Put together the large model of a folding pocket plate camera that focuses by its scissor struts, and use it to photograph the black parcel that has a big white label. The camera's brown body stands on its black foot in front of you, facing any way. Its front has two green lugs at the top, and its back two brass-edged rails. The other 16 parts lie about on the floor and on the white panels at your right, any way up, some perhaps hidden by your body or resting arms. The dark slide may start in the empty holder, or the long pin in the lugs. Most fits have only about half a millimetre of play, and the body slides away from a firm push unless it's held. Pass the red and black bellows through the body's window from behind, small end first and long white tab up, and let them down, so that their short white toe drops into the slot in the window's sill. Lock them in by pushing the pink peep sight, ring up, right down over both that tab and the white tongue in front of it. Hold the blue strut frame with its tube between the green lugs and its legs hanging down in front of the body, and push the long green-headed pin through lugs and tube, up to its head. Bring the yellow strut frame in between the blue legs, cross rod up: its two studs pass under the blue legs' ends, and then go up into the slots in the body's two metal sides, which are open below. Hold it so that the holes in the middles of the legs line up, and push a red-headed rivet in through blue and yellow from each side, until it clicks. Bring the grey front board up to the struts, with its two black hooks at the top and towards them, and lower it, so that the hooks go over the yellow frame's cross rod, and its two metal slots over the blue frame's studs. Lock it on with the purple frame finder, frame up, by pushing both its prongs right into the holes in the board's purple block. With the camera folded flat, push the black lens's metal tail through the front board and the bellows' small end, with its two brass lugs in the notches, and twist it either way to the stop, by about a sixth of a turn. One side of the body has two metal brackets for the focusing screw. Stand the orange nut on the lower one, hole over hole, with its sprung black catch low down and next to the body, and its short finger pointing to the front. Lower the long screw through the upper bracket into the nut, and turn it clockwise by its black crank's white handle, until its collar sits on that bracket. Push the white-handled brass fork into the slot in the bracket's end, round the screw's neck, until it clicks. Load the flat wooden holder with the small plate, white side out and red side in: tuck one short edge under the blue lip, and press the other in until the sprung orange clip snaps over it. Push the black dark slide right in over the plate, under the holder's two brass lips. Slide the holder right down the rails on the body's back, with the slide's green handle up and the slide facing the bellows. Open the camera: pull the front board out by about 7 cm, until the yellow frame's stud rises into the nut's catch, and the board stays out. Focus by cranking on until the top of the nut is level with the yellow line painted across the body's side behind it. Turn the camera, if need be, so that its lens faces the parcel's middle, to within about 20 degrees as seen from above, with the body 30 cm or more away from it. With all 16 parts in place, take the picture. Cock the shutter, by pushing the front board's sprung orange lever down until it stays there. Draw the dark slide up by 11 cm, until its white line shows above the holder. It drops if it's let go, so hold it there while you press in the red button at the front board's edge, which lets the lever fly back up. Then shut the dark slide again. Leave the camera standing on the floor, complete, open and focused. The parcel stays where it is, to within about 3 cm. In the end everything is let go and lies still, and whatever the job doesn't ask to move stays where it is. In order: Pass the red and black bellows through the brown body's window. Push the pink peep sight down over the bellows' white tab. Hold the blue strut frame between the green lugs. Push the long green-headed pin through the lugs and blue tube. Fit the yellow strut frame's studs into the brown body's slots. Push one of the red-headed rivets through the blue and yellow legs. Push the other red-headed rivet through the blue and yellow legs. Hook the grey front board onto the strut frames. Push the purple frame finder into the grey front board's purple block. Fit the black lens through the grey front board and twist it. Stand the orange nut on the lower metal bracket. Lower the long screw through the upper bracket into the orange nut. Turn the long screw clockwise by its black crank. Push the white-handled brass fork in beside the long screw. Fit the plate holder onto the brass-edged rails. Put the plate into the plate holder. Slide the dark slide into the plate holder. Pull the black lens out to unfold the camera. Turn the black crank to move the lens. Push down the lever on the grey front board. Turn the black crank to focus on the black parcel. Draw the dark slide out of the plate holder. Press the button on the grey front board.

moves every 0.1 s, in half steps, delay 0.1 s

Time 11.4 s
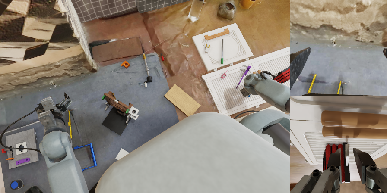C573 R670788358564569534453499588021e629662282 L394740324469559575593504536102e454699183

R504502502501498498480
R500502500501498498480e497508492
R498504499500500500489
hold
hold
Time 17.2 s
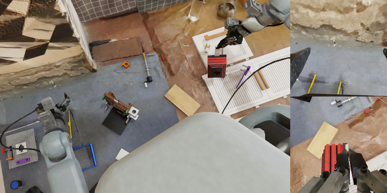C573 R576720370452587492516518597005e637622298 L394740324469559575593504536102e454699183

R418496484502510512497e505510489
R447496487501504507497
R449500483500506506497
R435500484501510507497
R420500474503508510497
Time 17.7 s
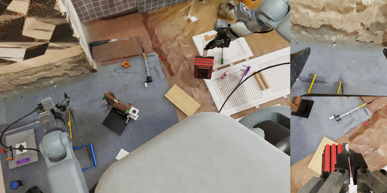C573 R560720368446584498523517596005e638625295 L394740324469559575593504536102e454699183

R447498481501504507497
R447500481500504504497
R436504482502508505497
R422504468503506508497
R450502475502504505497
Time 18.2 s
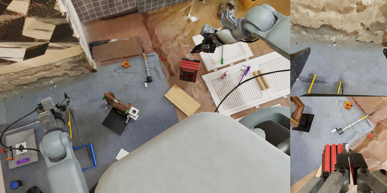C573 R545721364442581505530515594005e638628294 L394740324469559575593504536102e454699183

R448502474502504505497e499488508
R436506476505506504497e495480517
R427510462503504503497
R449506471
R449504472502502501497
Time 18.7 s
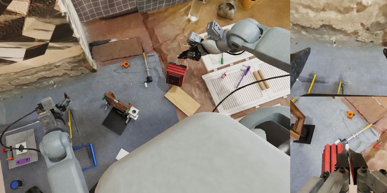C573 R532723358440579510534514593005e637628295 L394740324469559575593504536102e454699183

R439506475506506502497
R426508459505504504497e490520513
R448504468e493512512
R447504470501502503497
R437506474506506502497
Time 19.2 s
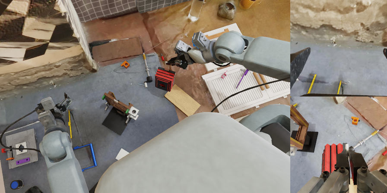C573 R520725355441579518540509591005e635632297 L394740324469559575593504536102e454699183

R421506461504506506497e483572493
R445500471e486530507
R449502472503502503497
R439506475506506502497
R423506460505506504497
